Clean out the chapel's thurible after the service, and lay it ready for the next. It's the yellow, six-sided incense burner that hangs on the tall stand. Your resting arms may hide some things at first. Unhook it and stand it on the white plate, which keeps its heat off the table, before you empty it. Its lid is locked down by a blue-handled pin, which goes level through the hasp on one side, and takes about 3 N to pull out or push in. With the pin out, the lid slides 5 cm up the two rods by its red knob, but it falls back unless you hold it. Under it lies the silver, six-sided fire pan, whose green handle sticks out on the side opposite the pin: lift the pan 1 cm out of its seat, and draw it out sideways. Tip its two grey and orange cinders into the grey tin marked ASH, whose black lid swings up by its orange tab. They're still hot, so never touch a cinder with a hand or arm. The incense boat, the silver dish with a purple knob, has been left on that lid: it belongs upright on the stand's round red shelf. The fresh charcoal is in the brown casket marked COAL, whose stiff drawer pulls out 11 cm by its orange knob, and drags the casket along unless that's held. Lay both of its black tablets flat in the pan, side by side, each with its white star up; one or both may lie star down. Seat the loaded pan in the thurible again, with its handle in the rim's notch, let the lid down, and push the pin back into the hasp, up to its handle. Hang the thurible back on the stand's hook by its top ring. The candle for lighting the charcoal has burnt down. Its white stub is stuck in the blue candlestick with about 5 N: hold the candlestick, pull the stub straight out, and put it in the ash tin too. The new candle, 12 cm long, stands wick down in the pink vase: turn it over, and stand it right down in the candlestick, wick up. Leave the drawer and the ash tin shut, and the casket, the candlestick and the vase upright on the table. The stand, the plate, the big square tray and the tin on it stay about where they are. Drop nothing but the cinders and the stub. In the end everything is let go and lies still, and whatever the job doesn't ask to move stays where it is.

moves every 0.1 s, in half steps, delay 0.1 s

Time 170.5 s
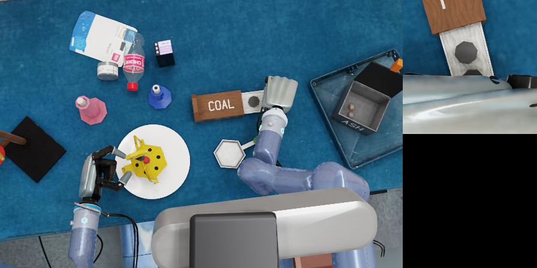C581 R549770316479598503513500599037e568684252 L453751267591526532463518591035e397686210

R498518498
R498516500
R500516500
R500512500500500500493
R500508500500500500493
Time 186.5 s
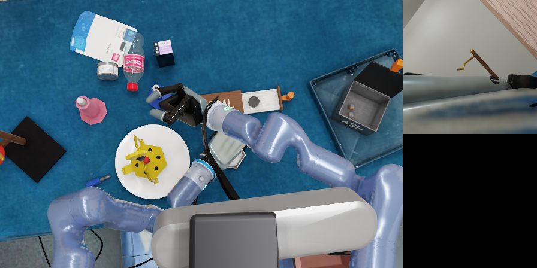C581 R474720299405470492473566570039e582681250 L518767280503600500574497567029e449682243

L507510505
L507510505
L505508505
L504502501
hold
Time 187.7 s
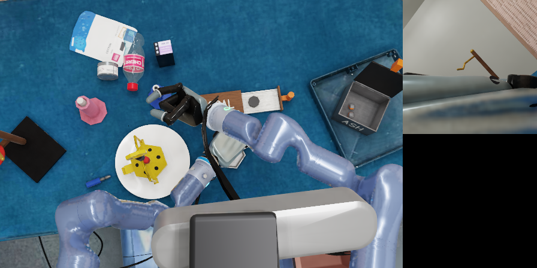C581 R474720299405470492473566570039e582681250 L520772282503600500575498566029e451685241

L498514500
L498516500
L498516498
L498510498500500502520
L498506498500500502520
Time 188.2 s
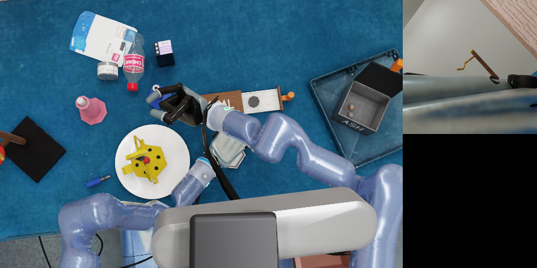C581 R474720299405470492473566570039e582681250 L520775282503600500575498566029e452688240

L498502500500500502516
L500502500500500500505
hold
hold
hold
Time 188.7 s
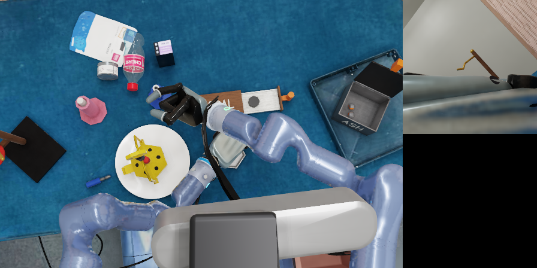C581 R474720299405470492473566570039e582681250 L520775282502600500575498566037e452687240

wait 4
R522514505506500487500 L498476500
R543526507509500475500 L498452498
R555532513512500467500 L483442488
R551532512512500467500 L465450471
R533522508509502479500 L471470478
R529520508508502481500 L467478476
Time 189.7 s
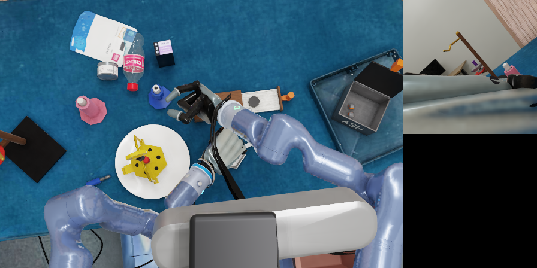C581 R485727301401491491487565575039e584675251 L516766277502600500575499566037e447681243

R535522508509500477500 L456480462
R539522511509500477500 L453482458
R537522509509500477500 L453478460
R539524509509500475500 L451478456
R539522509509500477500 L453480458
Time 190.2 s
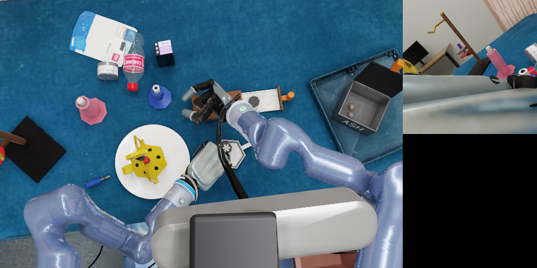C581 R493732303401509491499561579039e584672252 L507762267502600500575499566037e440679243

R539522509509500477500 L455480460
R541526509511500473500 L453478456
R535522508511500477500 L457480460
R543526511511500473500 L464484469
R553530513512502467500 L467486474
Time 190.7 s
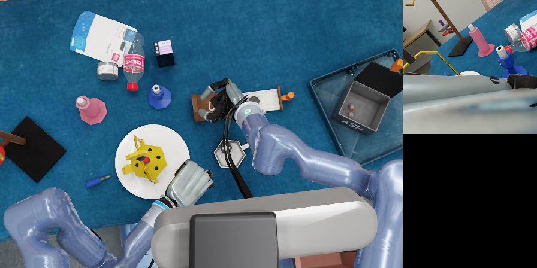C581 R504740305406533493512552584039e582669252 L495757255502600500575499566037e432680242

R557534513512502465500 L480490485
R553536511512500465500 L492494497
R555536513514500466500
R557534515515500464500
R557534513515502464500
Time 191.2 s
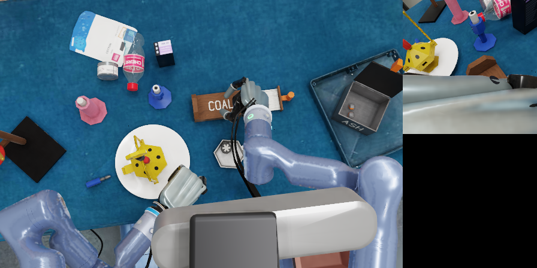C581 R518749308421561499527536589039e577670254 L492755252502600500575498566037e429680241

R557534513514502466500
R557536513512500465500
R555532515512500465500
R531518508509500479500
R525516507508500483500
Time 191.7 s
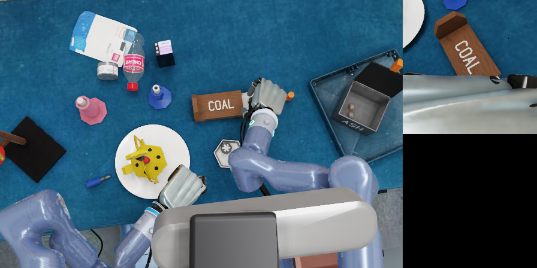C581 R533758311442581507536517592039e569674254 L491755252502600500575498566037e429680241

R529516510508500481500
R528518505506500483500
R521512507506500487500
R517510506506500487500
R513508506505500489500
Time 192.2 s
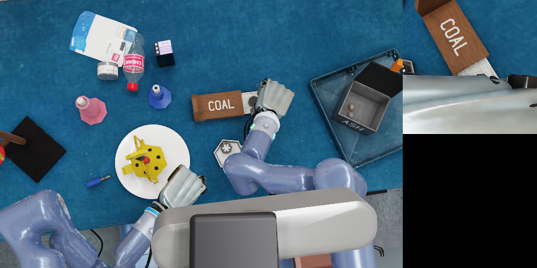C581 R539762312454588512538507592039e565678253 L491755252502600500575498566037e429680241

R510506503503498492500
R512506503503500492500
R511506505503500492500
R510506503503500492500
R507502505505500495500
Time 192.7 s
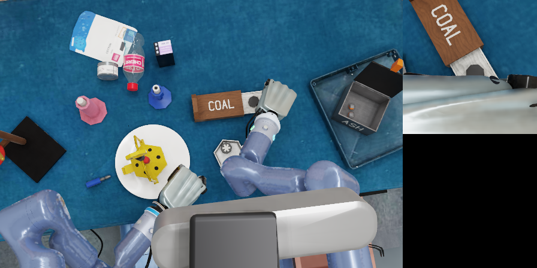C581 R542764313460591514538502592039e563681253 L491755252502600500575498566037e429680241

R504502502
hold
hold
hold
R496512503
R489528505
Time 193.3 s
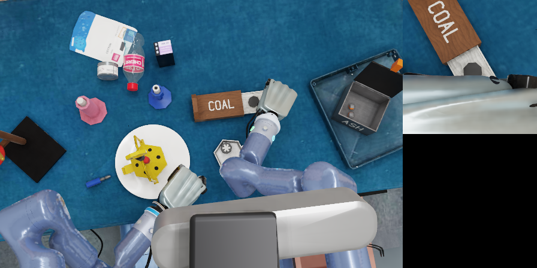C581 R543764313462591515538500593039e562682252 L491755252502600500575498566037e429680241

R483534504
R483528504
R487520504
R492510501
R492508501
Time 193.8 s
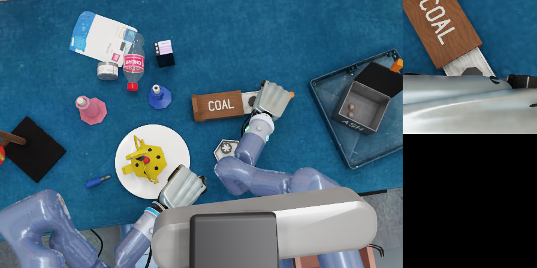C581 R541771315462591516538500592039e557688250 L491755252502600500575498566037e429680241

R492510503
R492514503
R492514503
R494510501
R494504501498498500491
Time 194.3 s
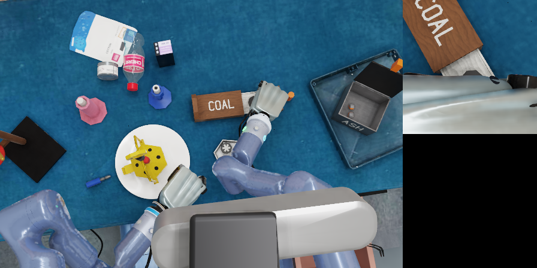C581 R539774315462591516539499592039e555690248 L491755252502600500575498566037e429680241

R494504501498498500491
R494504499500500502486
R496504498500500500488
R496504499500500500474
R496502499500500500477
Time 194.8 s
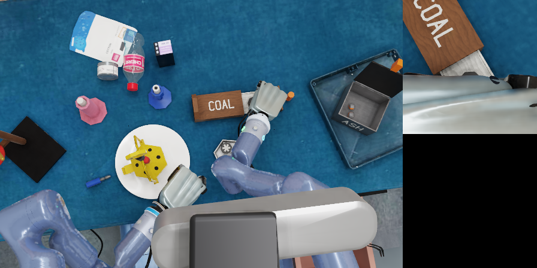C581 R539775315463591516538499592028e554691248 L491755252502600500575498566037e429680241

R496502499498498500477
R496502498498498500477
R496502498
R496502498
R496502498
R496502498
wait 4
R498472498500500502490 L507472505501502490505
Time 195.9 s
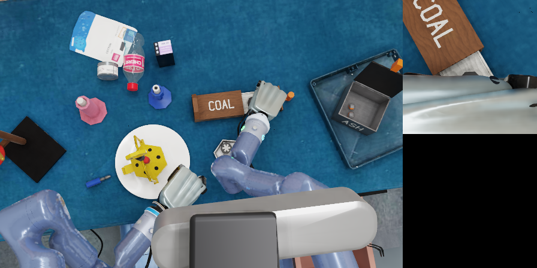C581 R539775316463592516538499593028e555690248 L491755252502600500575498566037e429679241

R498444498499500504490 L515444512503504480505
R501432494502502516490 L516420518504506472506
R498438482500504530490 L518410518504506468505
R499452474498504534490 L514416520506506467500
R501456478500506534490 L510428517506506467500
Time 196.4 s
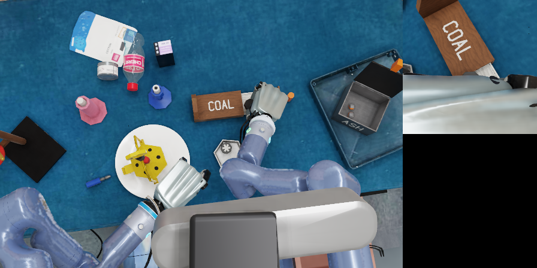C581 R535764311448584513536508593028e565681253 L495738255526597501574480564039e423671241

R503474488501504522490 L503460510504504482500
R503474488499502522490 L501464510504504480500
R495468479498502532490 L502450512502504470500
R495462475499504536490 L502444516506504467500
R495462475499504536490 L504444517506504465500
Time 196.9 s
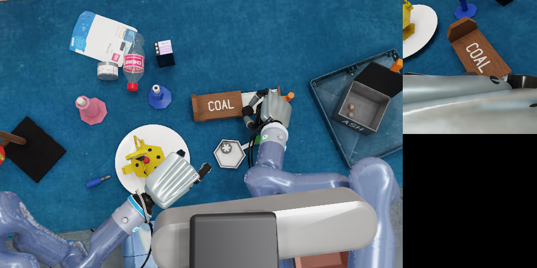C581 R533756304427567512534521592028e580675252 L497724258550587502569459560040e417667239

R495462475499504538490 L510448515506506465500
R495462475499504538490 L516450516506506465500
R495464473497504536490 L524456515506504465500
R495462475497504536490 L530458514506504465500
R495462475499504538490 L531464512504506466500
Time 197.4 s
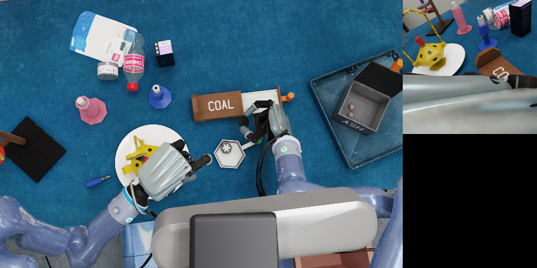C581 R530748296410542512527533590028e596673246 L500713262573568502556439556040e415671237

R495464475499502538490 L529468512504504470500
R495466473499502538490 L517482506502502484500
R493464475499504538490 L508494501
R493464473497504536490
R493464473497502536490
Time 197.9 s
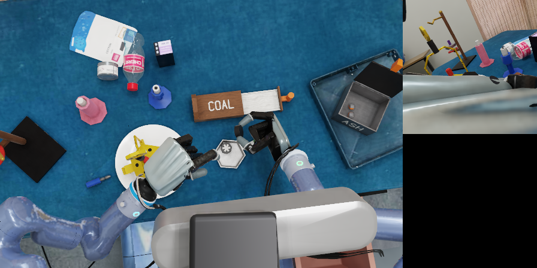C581 R526738287401504513513545589028e612677232 L505707264585553501545428553040e418677237

R495466473499502538490
R495466473499504538490
R494466471497504538490
R492466471497504538490
R491466473497504536490
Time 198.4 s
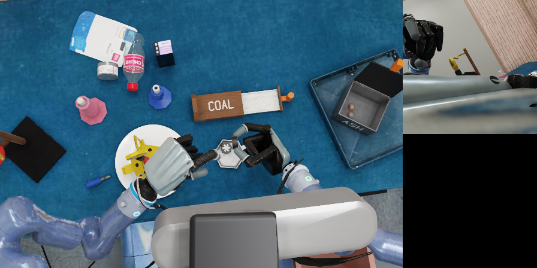C581 R523729279406470515498549587028e620685215 L505706264585553501545427553040e419677237

R492466471497502536490
R492466471499502538490
R493468473497504538490
R498484486499504522490
R500488488500502516490
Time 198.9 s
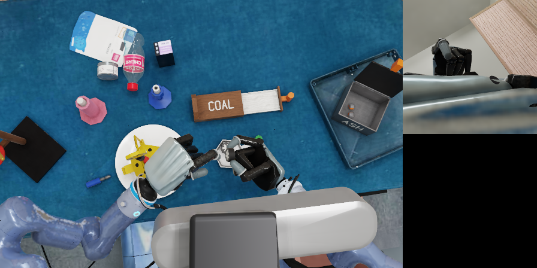C581 R519720271421441517483549586028e620695197 L505706264585553501544427552040e419677237

R500486488497504520490e489522458
R498484486497504520490
R499494490498502512490
R503496494499502510490
R503496494499502510490
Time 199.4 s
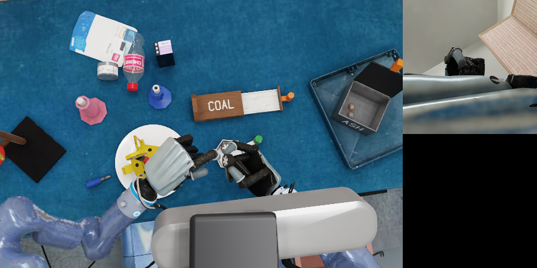C581 R518715267431430519476546585028e617701188 L505706264585553501544427552040e419677237

R501496494499502510490
R501498494499502508490
R501498496499502508490
R502498496499502510490
R502500496497502506490
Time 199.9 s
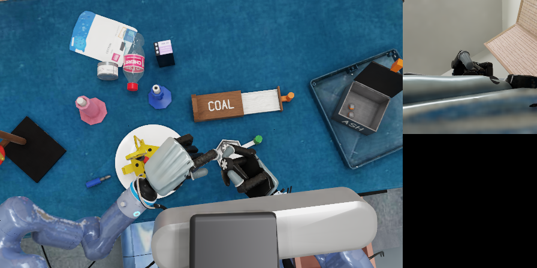C581 R517713265438424519471544585028e615703182 L505706264585553501544427552040e419677237

R504504501
R504506502
R504508502
R504508502
R504506502
R504506502
R504506502
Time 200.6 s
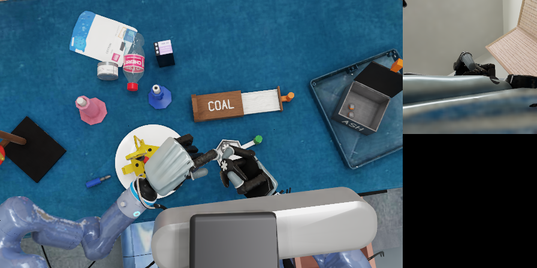C581 R517712264440422520471544585028e614704181 L505706264585553501544427552040e419677237

R504506502
R504506502
R504506502
R502504502
hold
hold
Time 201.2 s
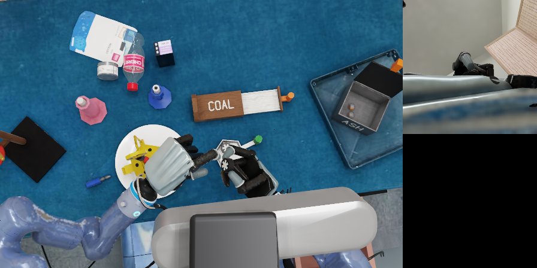C581 R517713265440423520471545585028e614704181 L505706264585553501544427552040e419678237

hold
L516508500
L528514502502498502500
L522512499
L518510498
L518512500
L518512500
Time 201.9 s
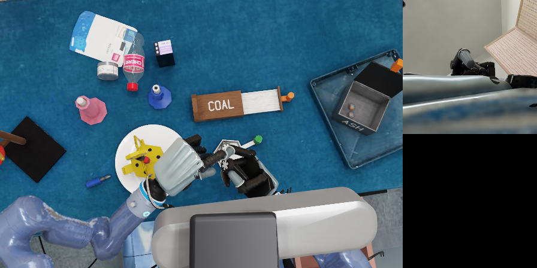C581 R518713265440423520472545585028e614704181 L510709264584553502545427552040e422681237

L512508500
L510506499
L512506500
L512508500
L512508500
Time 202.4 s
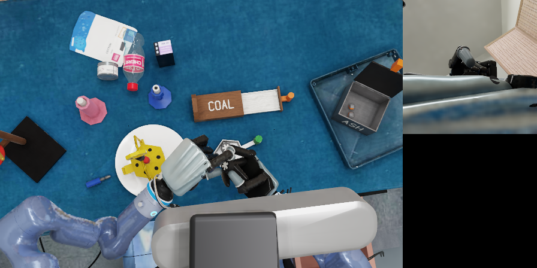C581 R518713265440423520472545585028e614704181 L514711264584553502545427552040e425683237

L508506501
L504504501500500502460
L502502500500500502460
L500500498500500502477
L500500498500500502477
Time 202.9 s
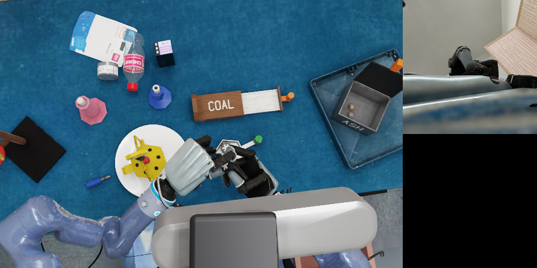C581 R517713265440423520471545585028e614704181 L515712264584554503545428552029e426684237

L500502498500502500477
hold
hold
hold
hold
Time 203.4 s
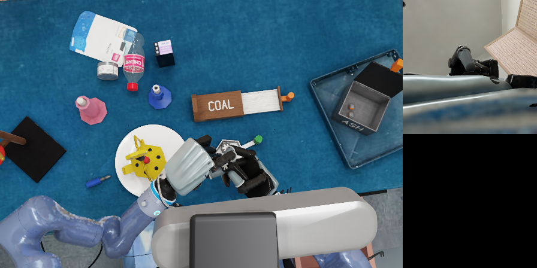C581 R518713265440423520471545585028e614704181 L515712264584554502545428552029e426684237

R500500500500500500522
R500500500500500500522
R500500500500500500517
R500500498500500500505
hold
hold
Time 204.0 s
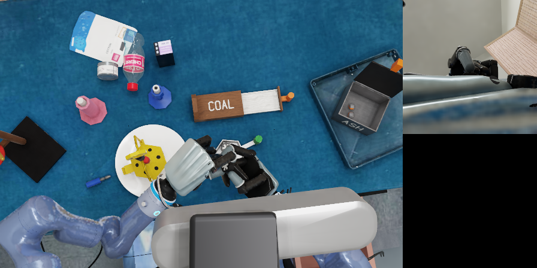C581 R518713265440423520472545585038e614704180 L515712264584554502545428552029e425684238

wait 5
R513518496 L484492500500500502490
R527536491 L468486500
R543542495 L473514503500500516490
R549534498 L490546503501500526490
R552506519 L500556498501502526490
R552480537 L502552498501504524490
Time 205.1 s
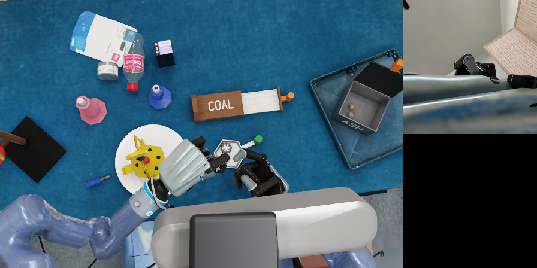C581 R525721263440423520472545585038e612703173 L511715264578562501553433552029e422680238

R542472538 L502542500501502520490
R536478533 L504532501500500514490
R533480528 L506524499499502510490
R529480526 L506520497499502508490
R522484521 L504516501501500506490
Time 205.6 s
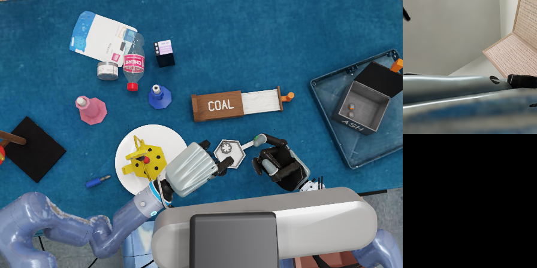C581 R537716272439423521472545585038e619696179 L512725263567574500564442551029e424679239

R518486518 L504514499
R511492511 L502508500499500504490
R509492509
R509492509
R511492511
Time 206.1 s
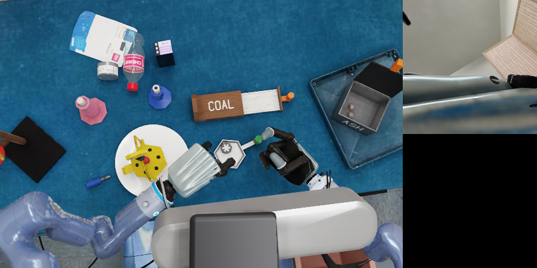C581 R540713275439423520472545585038e621694182 L512728263565576500566444551029e425679239

R511494511
R511492511
R509492511
R505494507
R503496504
